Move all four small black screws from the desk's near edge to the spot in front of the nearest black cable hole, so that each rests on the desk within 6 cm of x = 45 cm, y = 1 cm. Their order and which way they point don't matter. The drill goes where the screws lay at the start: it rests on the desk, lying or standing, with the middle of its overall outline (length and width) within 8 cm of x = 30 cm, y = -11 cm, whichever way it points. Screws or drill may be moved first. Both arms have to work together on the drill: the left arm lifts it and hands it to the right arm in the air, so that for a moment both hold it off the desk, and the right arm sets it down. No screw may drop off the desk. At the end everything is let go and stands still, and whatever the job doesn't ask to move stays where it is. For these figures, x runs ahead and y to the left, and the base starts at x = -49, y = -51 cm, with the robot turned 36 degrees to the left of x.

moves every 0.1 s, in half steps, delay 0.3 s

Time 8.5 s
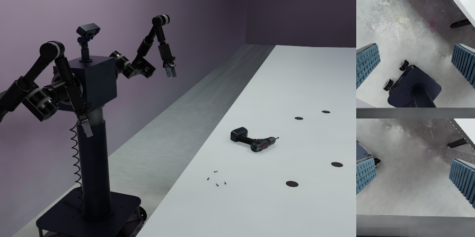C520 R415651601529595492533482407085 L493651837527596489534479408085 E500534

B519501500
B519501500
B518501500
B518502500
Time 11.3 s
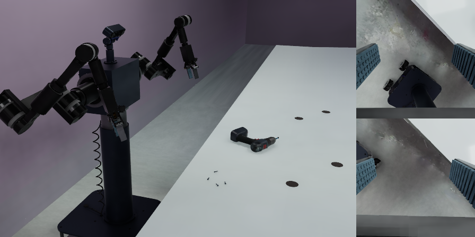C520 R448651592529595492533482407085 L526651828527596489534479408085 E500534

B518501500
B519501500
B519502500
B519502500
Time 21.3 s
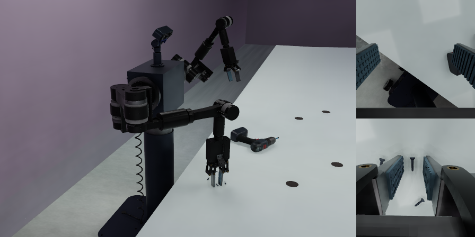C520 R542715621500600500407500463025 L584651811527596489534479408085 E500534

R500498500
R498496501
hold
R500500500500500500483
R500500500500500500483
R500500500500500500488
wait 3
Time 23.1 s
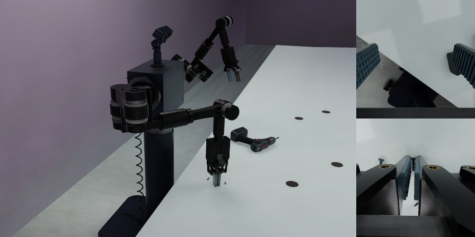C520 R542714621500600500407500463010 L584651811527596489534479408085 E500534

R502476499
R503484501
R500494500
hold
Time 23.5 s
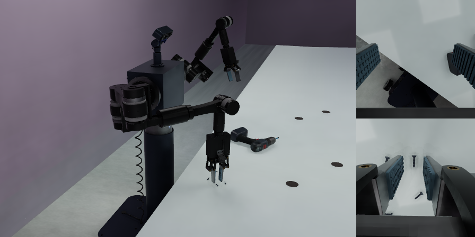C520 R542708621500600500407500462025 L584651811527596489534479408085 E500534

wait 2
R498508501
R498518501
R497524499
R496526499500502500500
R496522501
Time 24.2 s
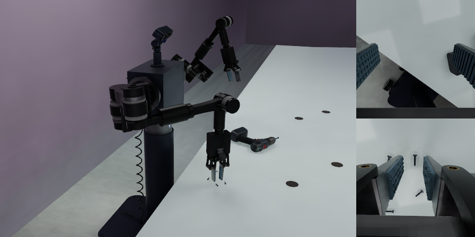C520 R542710621500600500407500462025 L584651811527596489534479408085 E500534

R498518501
R500512500
R500506500
R500502500500500500483
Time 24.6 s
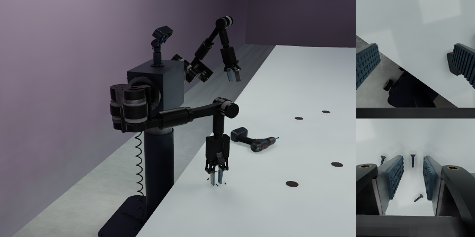C520 R541714621500600500407500463025 L584651811527596489534479408085 E500534

R499502498500500500483
R499500498500500500489
R500500500500500500505
hold
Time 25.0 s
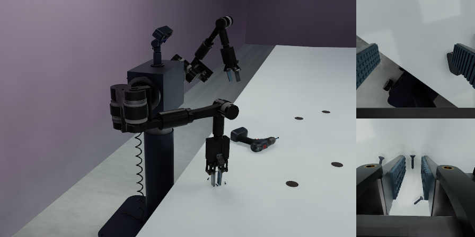C520 R541714621500600500407500463003 L584651811527596489534479408085 E500534

hold
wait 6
R500492500500500500522
R500482500500502500522
R500474500500500500516
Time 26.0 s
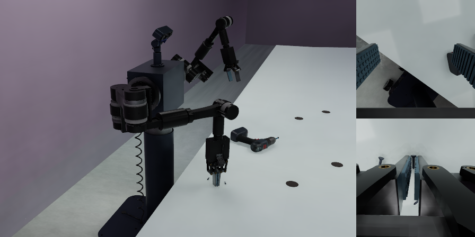C520 R541714621500600500407500463008 L584651811527596489534479408085 E500534

R500470500
R500476500
R500486500
R500494500
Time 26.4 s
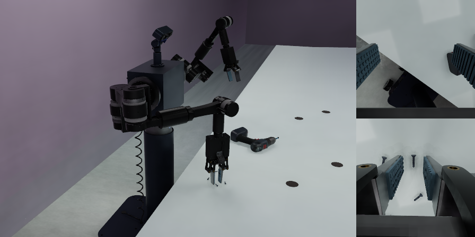C520 R541710621500600500407500463025 L584651811527596489534479408085 E500534

hold
hold
hold
R500510500
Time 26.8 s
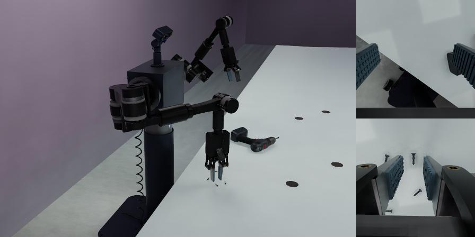C520 R541708621500600500407500463025 L584651811527596489534479408085 E500534

R502522499
R501526497
R499526498
R500518500
R500510500
R500504500
hold
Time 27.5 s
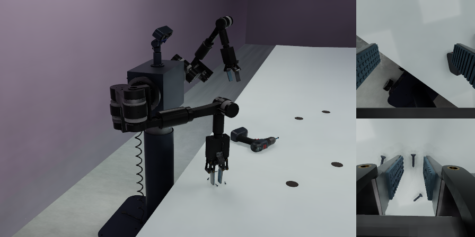C520 R541713621500600500407500463025 L584651811527596489534479408085 E500534

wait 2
R500502500
R501504497
R501504497
R501504497
R501504497
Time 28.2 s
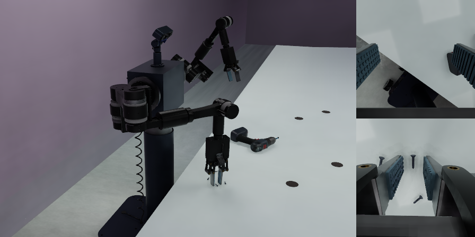C520 R541714621500600500407500463025 L584651811527596489534479408085 E500534

hold
R500504500
R500506500
hold
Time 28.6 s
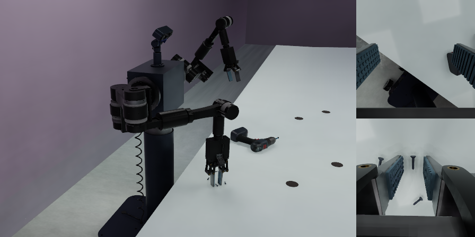C520 R541714621500600500407500462025 L584651811527596489534479408085 E500534

R500504500
R500500500
hold
hold
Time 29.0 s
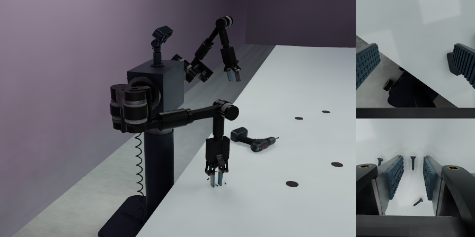C520 R541715621500600500407500463025 L584651811527596489534479408085 E500534

R500498500
R498496501
hold
hold
R502500499500500500483
R500500500500500500483
R500500500500500500488
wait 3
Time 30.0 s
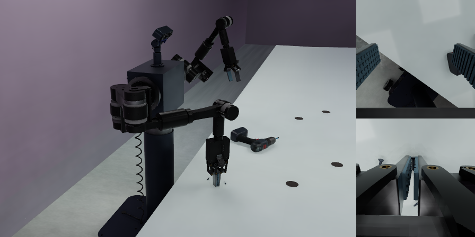C520 R541715621500600500407500463005 L584651811527596489534479408085 E500534

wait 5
R500492500500500500522
R500482500500500500522
R500474500500500500516
R500468500
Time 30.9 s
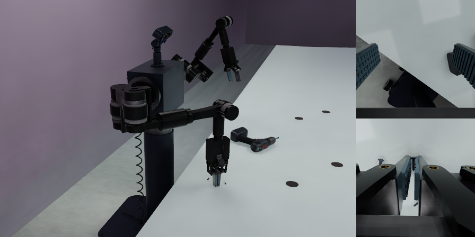C520 R542714620500600500407500463011 L584651811527596489534479408085 E500534

R500476500
R502486499
R500494500
hold
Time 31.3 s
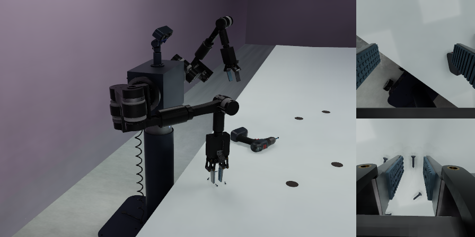C520 R541709620500600500407500463025 L584651811527596489534479408085 E500534

hold
hold
R499510503
R499520504
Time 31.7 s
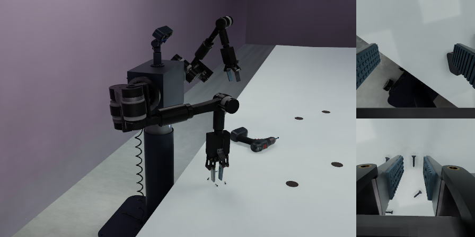C520 R541709620500600500407500463025 L584651811527596489534479408085 E500534

R499526503
R498526501
R499518503
R498512501
R500506500
hold
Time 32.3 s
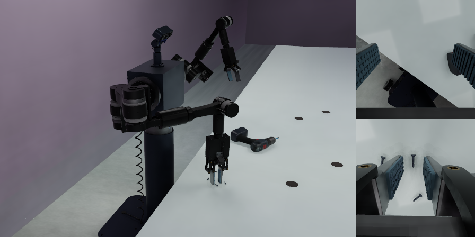C520 R541713621500600500407500463025 L584651811527596489534479408085 E500534

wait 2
R501502497
R501504497
R501504497
R501502497
R503504497
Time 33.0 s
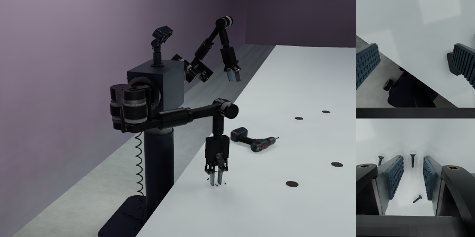C520 R541714621500600500407500463025 L584651811527596489534479408085 E500534

R503504497
R500504500
R500504500
R500506500
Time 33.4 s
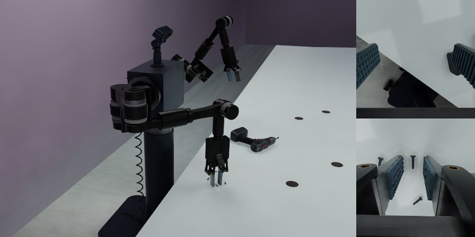C520 R541714621500600500407500463025 L584651811527596489534479408085 E500534

R500506500
R500500500
hold
hold
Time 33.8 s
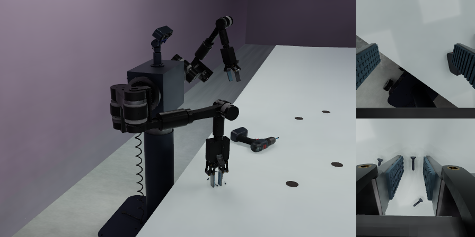C520 R541715621500600500407500463025 L584651811527596489534479408085 E500534

R500498500
R500496500
hold
R500500500500500500483
R500500500500500500483
R500500500500500500488
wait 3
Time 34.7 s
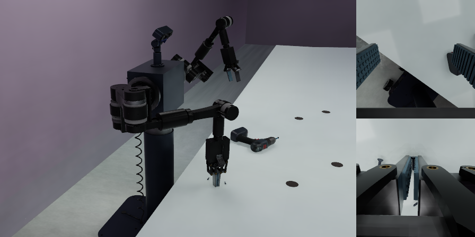C520 R541715621500600500407500463005 L584651811527596489534479408085 E500534

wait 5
R500490500500500500522
R500480500500500500522
R500472500500500500516
R500468500
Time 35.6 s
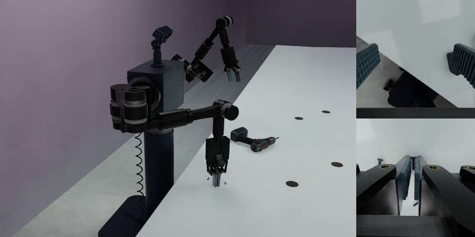C520 R541714620500600500407500463017 L584651811527596489534479408085 E500534

R502476499
R502486499
R500494500
hold
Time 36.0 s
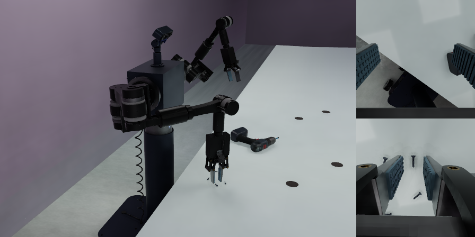C520 R541709620500600500407500463025 L584651811527596489534479408085 E500534

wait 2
R499512503
R497522503
R497526503
R497526503
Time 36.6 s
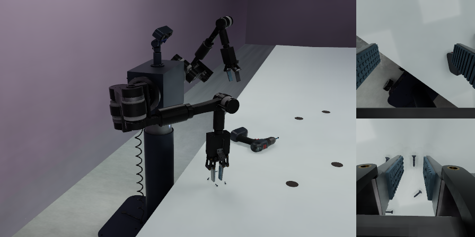C520 R541708620500600500407500463025 L584651811527596489534479408085 E500534

R498518501
R500510500
R500506500
hold
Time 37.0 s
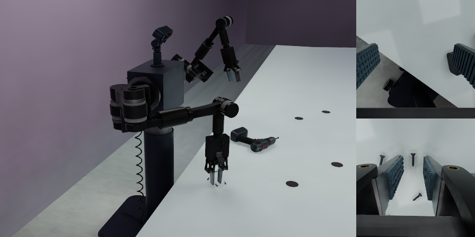C520 R541713621500600500407500463025 L584651811527596489534479408085 E500534

hold
hold
hold
R501502497
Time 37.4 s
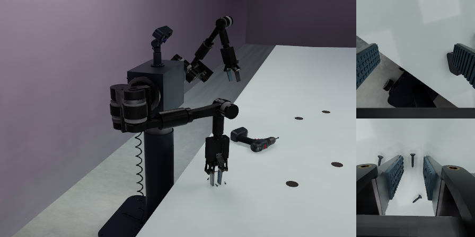C520 R541714621500600500407500463025 L584651811527596489534479408085 E500534

R501502497
R501502497
R501502497
R503504497
R503504497
R501504497
R499506498
R500506500
R502506499
R500500500
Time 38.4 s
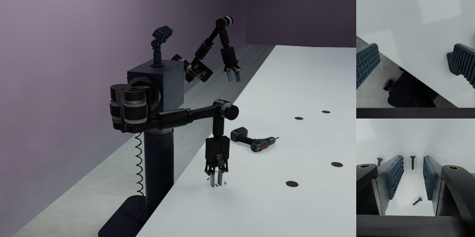C520 R541715621500600500407500463025 L584651811527596489534479408085 E500534

R500500500
R499500498
R500498500
R500496500
hold
R502500499500500500483
R500502500500500500483
R500500500500500500488
hold
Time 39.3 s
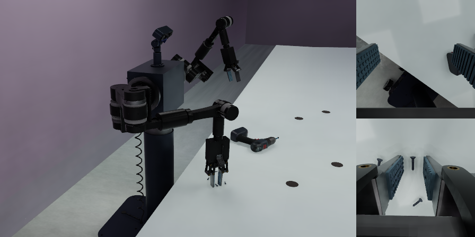C520 R541715621500600500407500463020 L585651811527596489534479408085 E500534

hold
hold
hold
hold
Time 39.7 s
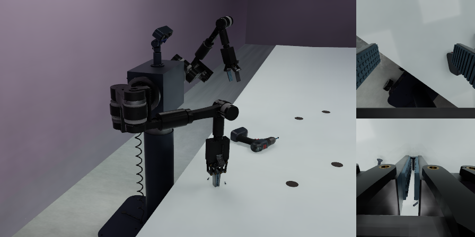C520 R541715621500600500407500463005 L585651811527596489534479408085 E500534

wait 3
R500492500500500500522
R500482500500500500522
R501474497500500500516
R500468500
R500476500
R502486499
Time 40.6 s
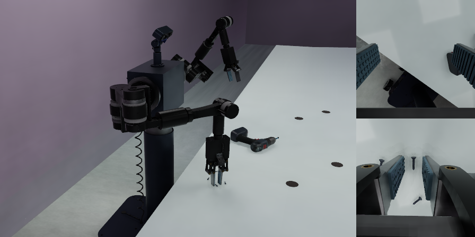C520 R541711620500600500407500463025 L585651811527596489534479408085 E500534

R500494500
hold
hold
hold
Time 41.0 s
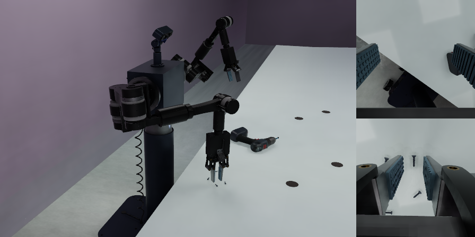C520 R541708620500600500407500463025 L585651811527596489534479408085 E500534

R501508502
R499518503
R498524501
R498526501
R498522501
R498518501
R498512501
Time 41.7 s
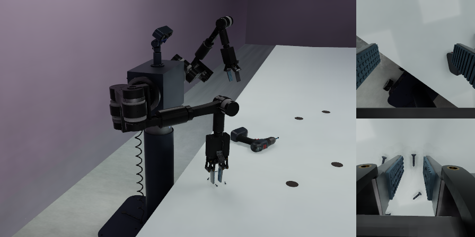C520 R541712621499600501407500463025 L585651811527596489534479408085 E500534

R500506500
R500502500500502500483
R500500500500502500483
R500500500500500500489
